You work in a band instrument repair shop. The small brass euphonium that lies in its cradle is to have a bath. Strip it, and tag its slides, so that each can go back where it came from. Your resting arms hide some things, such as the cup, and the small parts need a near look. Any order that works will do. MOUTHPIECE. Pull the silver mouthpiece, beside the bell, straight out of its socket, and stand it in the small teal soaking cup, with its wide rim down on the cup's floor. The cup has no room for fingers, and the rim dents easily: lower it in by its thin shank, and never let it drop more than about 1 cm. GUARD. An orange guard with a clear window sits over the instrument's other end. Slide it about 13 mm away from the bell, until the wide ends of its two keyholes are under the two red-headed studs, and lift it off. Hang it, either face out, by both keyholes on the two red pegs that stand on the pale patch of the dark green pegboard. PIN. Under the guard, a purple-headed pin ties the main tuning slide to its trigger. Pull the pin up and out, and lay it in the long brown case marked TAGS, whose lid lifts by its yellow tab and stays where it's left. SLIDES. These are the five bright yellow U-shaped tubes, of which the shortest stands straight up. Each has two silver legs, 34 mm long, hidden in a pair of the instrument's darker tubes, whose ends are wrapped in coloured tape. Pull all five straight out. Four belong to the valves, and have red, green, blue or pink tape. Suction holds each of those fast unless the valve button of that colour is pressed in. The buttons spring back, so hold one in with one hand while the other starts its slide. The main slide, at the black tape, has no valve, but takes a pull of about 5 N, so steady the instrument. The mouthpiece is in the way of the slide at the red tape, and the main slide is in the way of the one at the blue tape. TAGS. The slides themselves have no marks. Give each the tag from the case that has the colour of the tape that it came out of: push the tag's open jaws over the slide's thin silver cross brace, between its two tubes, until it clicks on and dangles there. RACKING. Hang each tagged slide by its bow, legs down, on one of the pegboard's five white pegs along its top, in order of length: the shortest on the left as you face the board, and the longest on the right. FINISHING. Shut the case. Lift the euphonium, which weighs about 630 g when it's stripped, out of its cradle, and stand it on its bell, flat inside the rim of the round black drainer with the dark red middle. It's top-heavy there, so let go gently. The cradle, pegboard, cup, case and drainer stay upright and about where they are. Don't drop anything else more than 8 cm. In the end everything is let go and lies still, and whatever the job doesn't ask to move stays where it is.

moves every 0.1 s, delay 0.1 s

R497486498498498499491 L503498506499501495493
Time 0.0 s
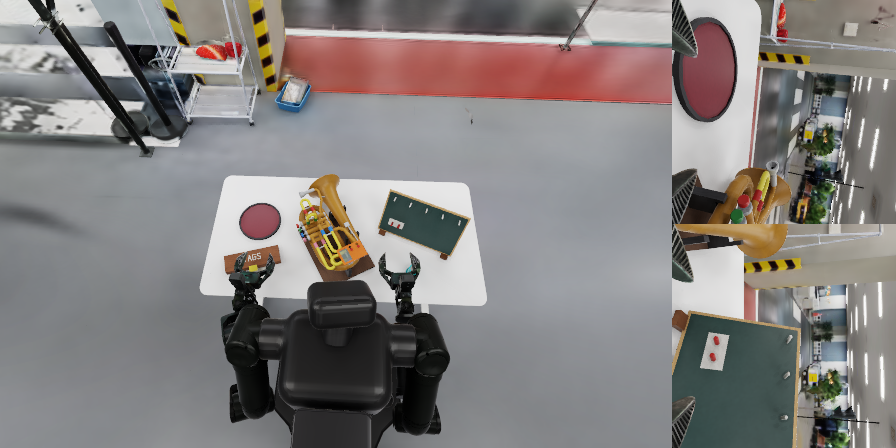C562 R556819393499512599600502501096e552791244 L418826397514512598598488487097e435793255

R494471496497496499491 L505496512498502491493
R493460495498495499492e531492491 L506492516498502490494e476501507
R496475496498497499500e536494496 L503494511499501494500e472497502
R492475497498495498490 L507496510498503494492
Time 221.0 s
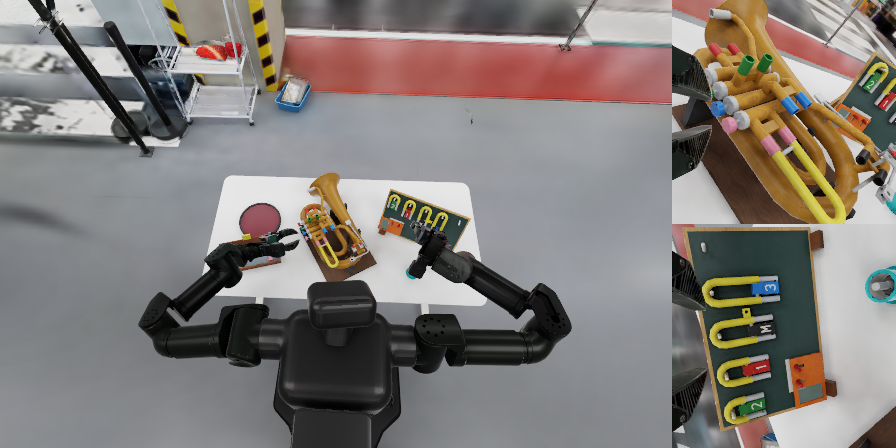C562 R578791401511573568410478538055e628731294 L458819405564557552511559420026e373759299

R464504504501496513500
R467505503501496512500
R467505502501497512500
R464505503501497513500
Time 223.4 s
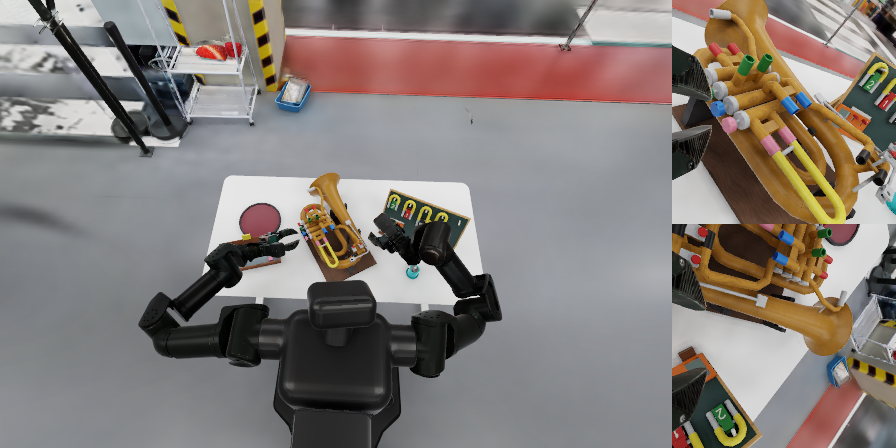C562 R534795402473570567578475557055e603772319 L458819405564557552511559420026e373759299

R467510484490504500500
R478509488493501499500
R476507489494501500500e495486517
R470506487493504501500e492485520
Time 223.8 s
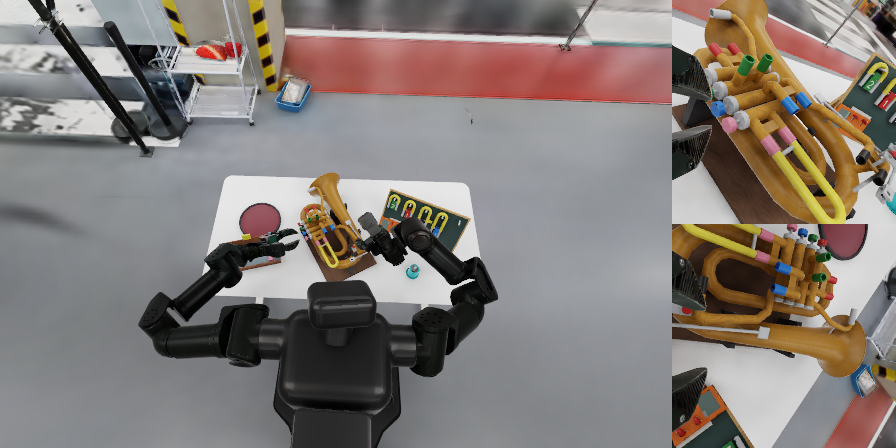C562 R522797397476577559582483555055e600767328 L458819405564557552511559420026e373759299

R468509484492503500500
R477507488494501500500
R476506488494502500505e489490515
R471506487492504500505e485488519
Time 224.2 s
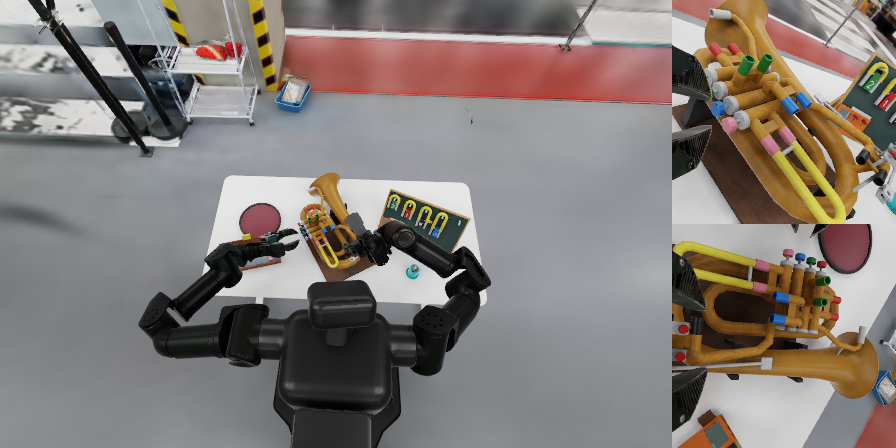C562 R511800392478582553585489552055e595763335 L458819405564557552511559420026e373759299

R467508484492503500500
R477506489495501500500
R477509489494501501500e487492512
R472513491493504501500e483490515
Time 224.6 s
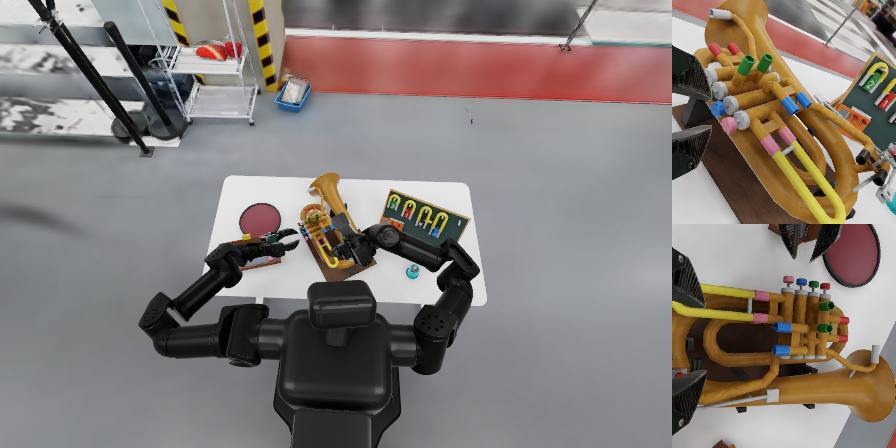C562 R500802388479587545587495549059e588761342 L458819405564557552511559420026e373759299

R470515490493503500500
R480511491495501500500
R489513499
R494517505e499488507
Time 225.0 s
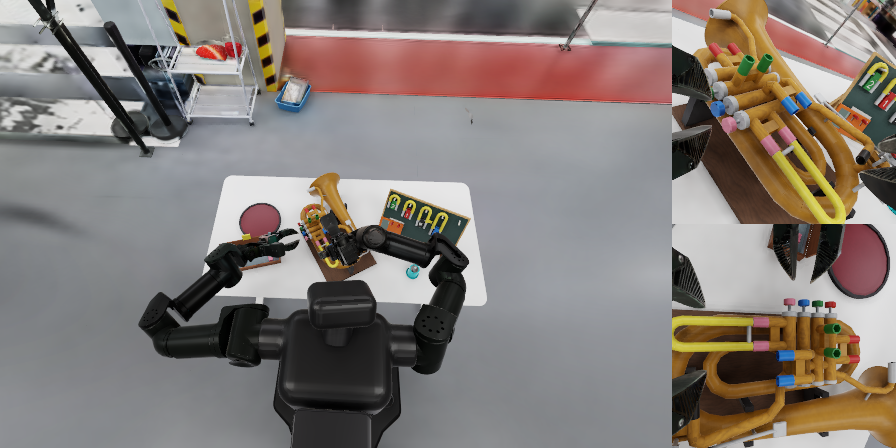C562 R491807386480589540589500546059e582760346 L458819405564557552511559420026e373759299

R495518503e501484508
R500513506
R498512504
R497510502
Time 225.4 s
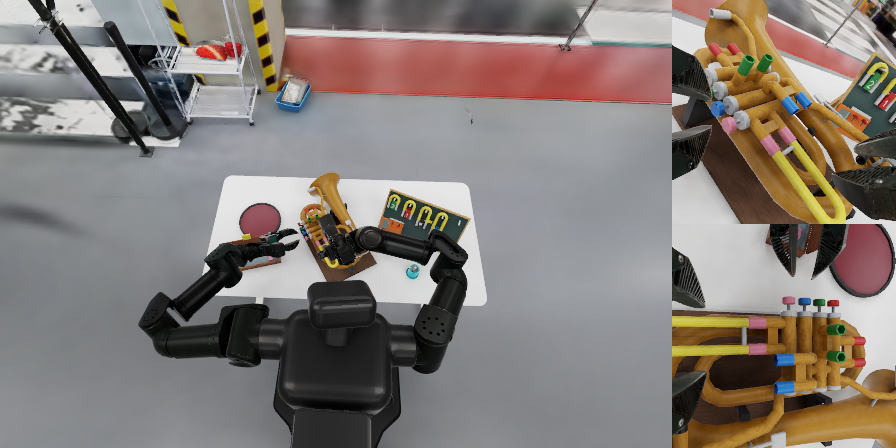C562 R489812388480590539589500546059e582756348 L458819405564557552511559420026e373759299

R497509500e499489505
R497509500e500487506
R500507503
R499508502
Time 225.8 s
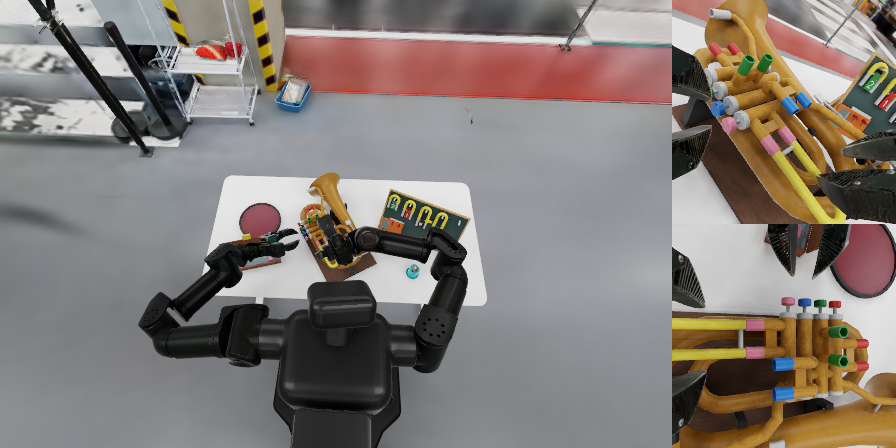C562 R488816388480590539589500546059e582754349 L458819405564557552511559420026e373759299

R498505501
R499503499e499494503
R499502498e500494503
hold
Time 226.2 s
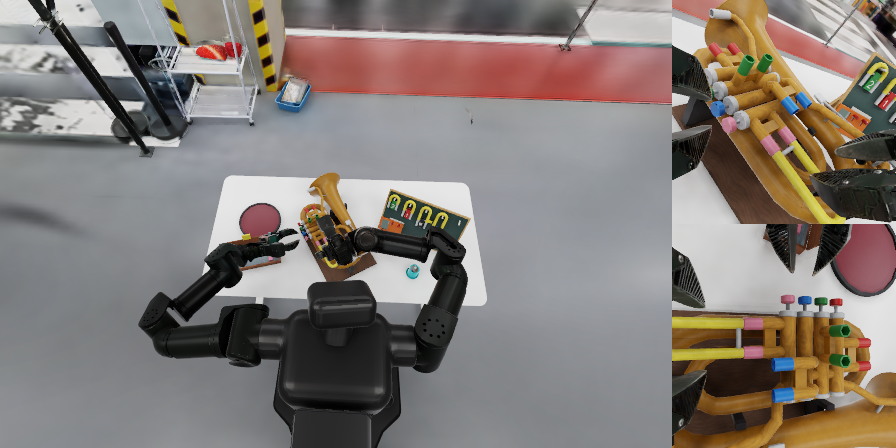C562 R488817389480590539589500546059e581753349 L458819405564557552511559420026e373759299

hold
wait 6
R498509504 L506503504
R496517508 L512505507
R498514505 L509504505
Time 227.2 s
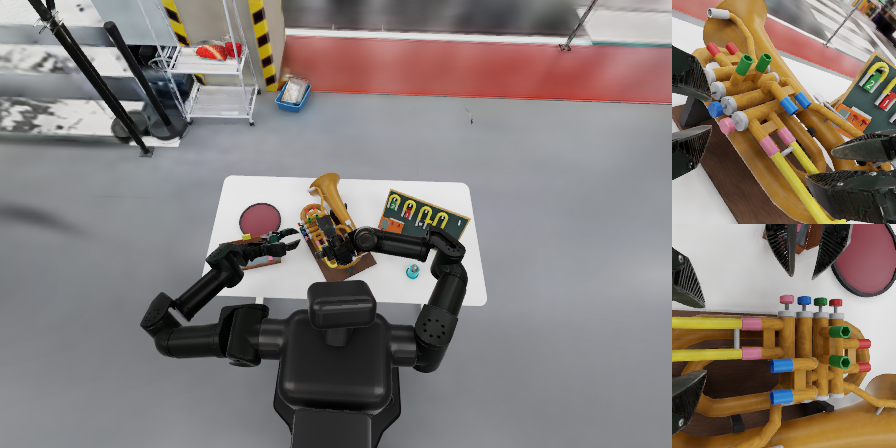C562 R487819390479590539589500546059e581753350 L459819406564557552511559420026e374761300

R498512503 L508501505
R497512504 L508501506
R498513503 L510500505
R498511503 L507500504
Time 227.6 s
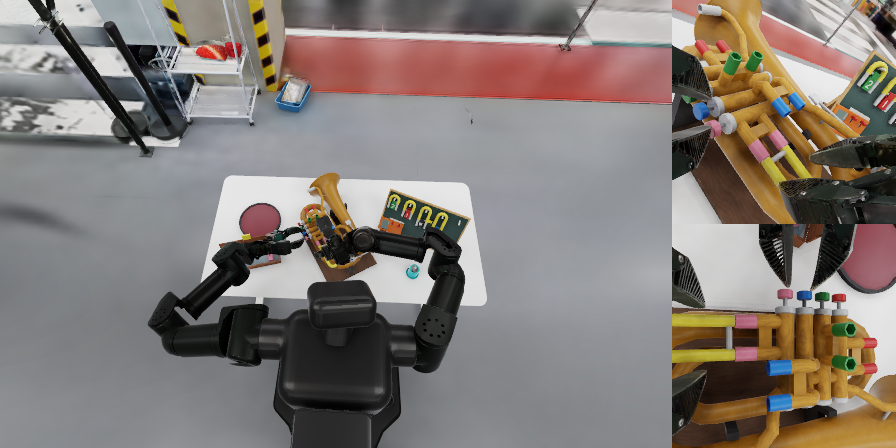C562 R486824392480590539589500546059e579754350 L463820408564557552511559420026e377765302

R499506502 L504500502
R500503500 L501503501
L500506500
Re499495502 L501505499
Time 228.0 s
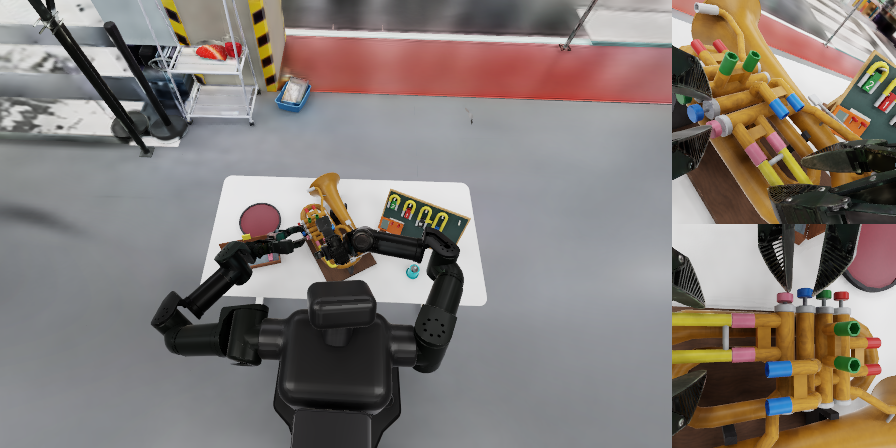C562 R486826393480590539589500546059e579755350 L464821409564557552512559420026e378767302

Re499495503 L500504498
L499506498
L499506498
L500503498
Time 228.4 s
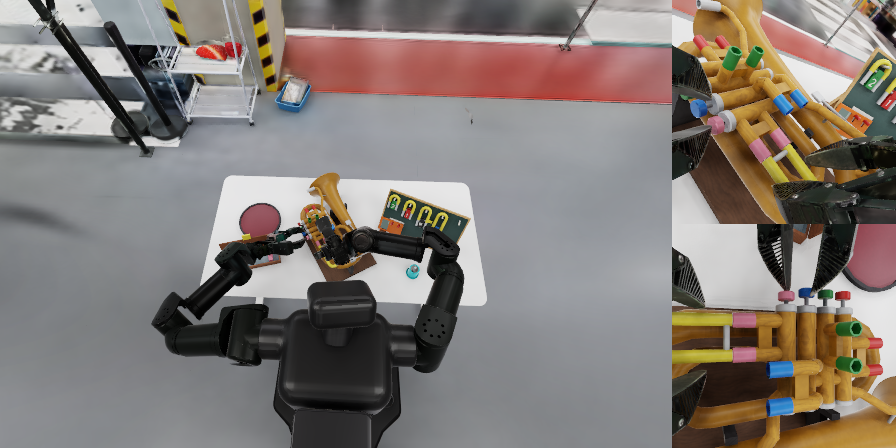C562 R486826393480590539589500546059e579754350 L464822408564557552512559420026e378767302

L501502499
L501502499
L501502498
L500502498
